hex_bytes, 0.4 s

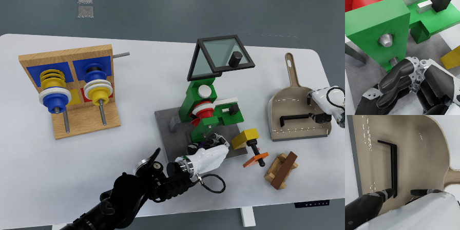R 600 695 370, -7 97 24, -16 -25 95, 27, tips -33 99 196, -38 152 215, -44 110 161, -64 116 153, -85 122 146. L 226 708 226, 12 80 59, 98 -1 -18, 21, tips 40 110 193, 43 167 205, 46 120 151, 68 124 144, 89 128 137. Camera 762, 16 90 40, 98 -18 0

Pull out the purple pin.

800800800800800800A8E8008008008008008008008008008008008008008008008567F179B81A7F9814EB2800800800800800800800800800800800800800800800
